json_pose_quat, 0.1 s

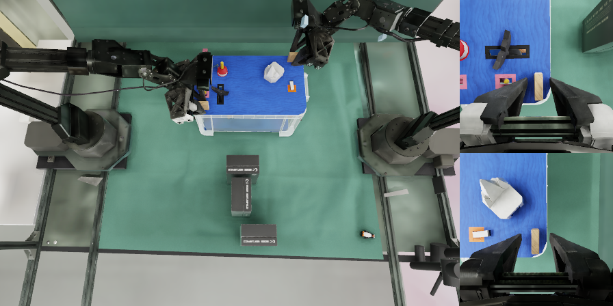R 202 -135 188, 0 50 -87, 100 1 0, 40. L 47 113 186, 0 -51 -86, -100 -1 0, 30. Camera -302 24 873, 30 2 -95, 2 -100 -1
{"right": {"position": [0.202, -0.135, 0.188], "rotation": [0.181, -0.681, -0.686, -0.182], "gripper": 0.040}, "left": {"position": [0.047, 0.113, 0.186], "rotation": [0.185, 0.685, -0.680, 0.186], "gripper": 0.030}}

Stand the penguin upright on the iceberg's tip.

{"right": {"position": [0.202, -0.139, 0.198], "rotation": [0.182, -0.681, -0.686, -0.183]}, "left": {"position": [0.048, 0.115, 0.196], "rotation": [0.186, 0.686, -0.679, 0.185]}}
